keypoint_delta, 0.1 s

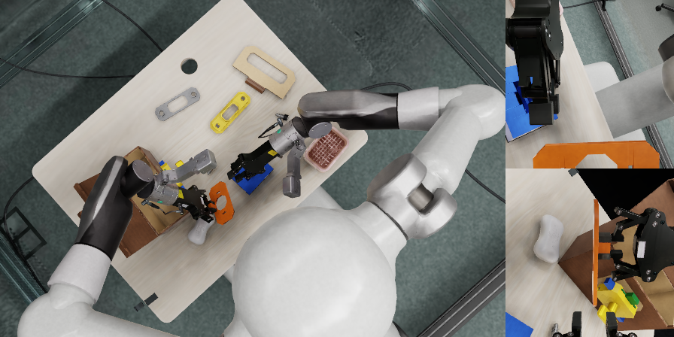R -42 1258 61, -73 45 -51, -62 -75 24, 22. L -110 1267 -20, 62 75 -24, 28 -49 -82, 14. Camera 1421, 0 100 6, 100 0 0

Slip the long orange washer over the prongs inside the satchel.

R488503484497497502502504499 L500500500496507511504493489
